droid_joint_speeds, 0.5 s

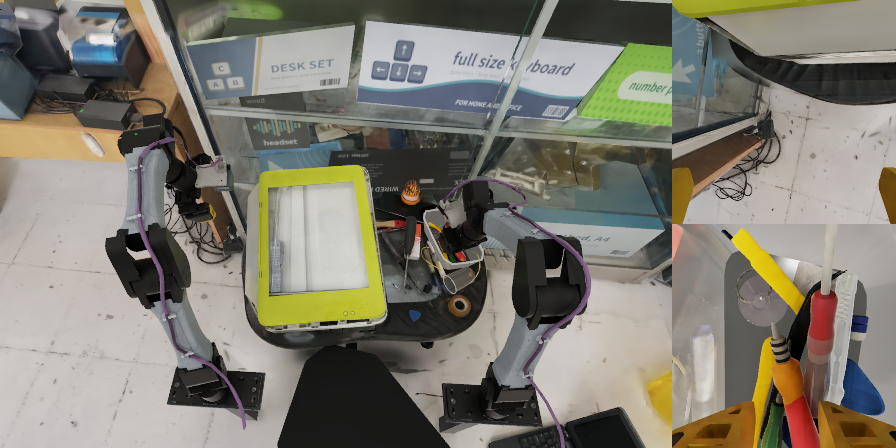R joints 5 110 71 -35 -6 -17, 398 -255 38, 25 13 -96, 41 -91 -1, 28. L joints 16 113 114 -83 22 98, 401 358 211, 23 -33 -91, -97 -14 -20, 93. Camera -154 29 995, 53 3 -85, 5 -100 0

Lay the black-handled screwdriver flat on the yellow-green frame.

[0.05, -0.19, 0.25, -0.38, 0.04, 0.12, 0.67, 0.00, 0.00, 0.00, 0.00, 0.00, 0.00, 0.00]
